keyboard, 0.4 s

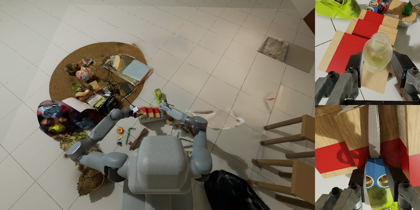R 75 1344 525, -1 97 26, -100 -1 2, 27. L -138 1183 442, 60 73 34, 51 -2 -86, 35. Camera 1453, 2 91 41, 100 -2 0

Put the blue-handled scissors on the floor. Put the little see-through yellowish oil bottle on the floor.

R> d50 r65 w42 i4 e12 j20 x27 L> a71 f6 s8 i1 q5 x35
